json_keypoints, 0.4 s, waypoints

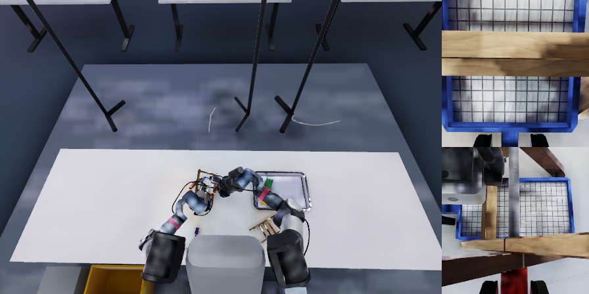R 396 30 118, 12 49 -86, 97 -25 -1, 22. L 323 142 38, 24 -6 -97, -25 -97 0, 25. Camera -103 4 1400, 53 2 -85, 2 -100 -1
{"right": {"points": [381.9, -28.7, 221.3, 375.9, 35.2, 117.8, 416.4, 24.8, 117.4]}, "left": {"points": [293.7, 149.5, 154.1, 317.3, 120.1, 38.0, 328.4, 163.4, 37.9]}}

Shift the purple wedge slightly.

{"right": {"points": [381.9, -28.4, 219.8, 386.3, 32.5, 116.1, 405.7, 27.5, 115.9]}, "left": {"points": [283.7, 152.9, 165.5, 306.4, 122.2, 49.4, 317.5, 167.2, 48.9]}}
